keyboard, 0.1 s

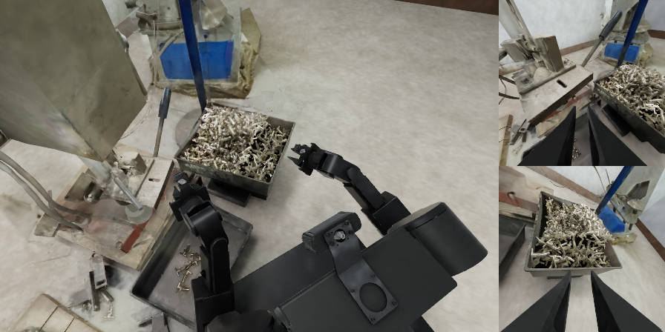R 158 743 555, -64 45 62, 44 -45 78, 29. L -202 642 356, -56 35 75, 81 6 58, 17. Camera 1146, 0 83 56, 100 0 0

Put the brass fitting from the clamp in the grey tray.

R> r1 w3 q2 l1 L> d1 r11 w6 i1 q1
